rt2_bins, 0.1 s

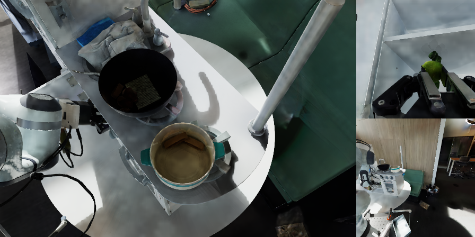R 672 247 18, 68 -35 -65, 45 89 -1, 30. Camera 487 -178 805, 34 30 -89, 64 -77 -1

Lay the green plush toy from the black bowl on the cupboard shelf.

0 130 127 126 128 128 128 255
